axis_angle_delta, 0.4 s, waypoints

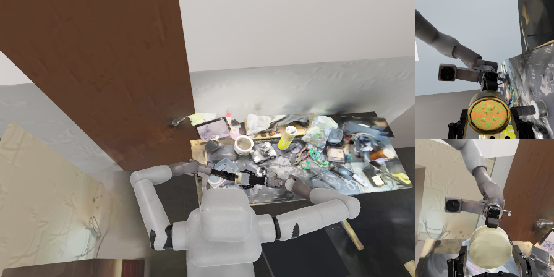R 292 -145 161, 21 98 0, 94 -20 26, 69. L 299 -111 161, -34 -94 -2, 8 -1 -100, 63. Camera -94 43 1344, 49 -1 -87, -7 -100 -2

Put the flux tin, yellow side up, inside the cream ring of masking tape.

right position: -0.2 -1.2 0.0; rotation: -0.48 -0.23 0.85 0.1; gripper: 7.0
left position: 0.0 0.0 0.0; gripper: 5.6
